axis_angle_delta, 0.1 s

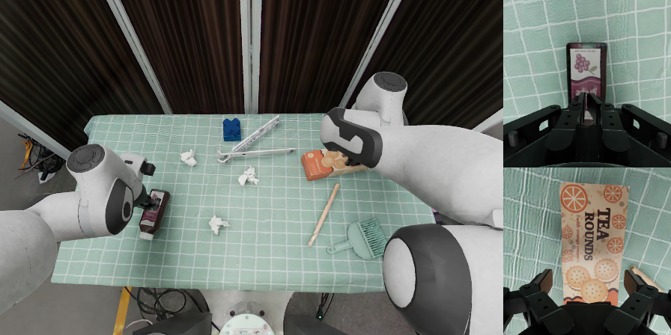R 612 -291 92, 0 0 -100, -97 -24 0, 85. L 406 311 91, -2 0 -100, -15 -99 0, 7. Camera 200 -11 881, 40 2 -92, 4 -100 0

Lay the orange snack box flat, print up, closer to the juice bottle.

right position: -0.1 0.0 -0.2; rotation: -0.04 -0.06 -1.00 0.5; gripper: 8.5
left position: 0.0 0.0 0.0; rotation: -0.53 0.67 0.53 0.1; gripper: 4.8
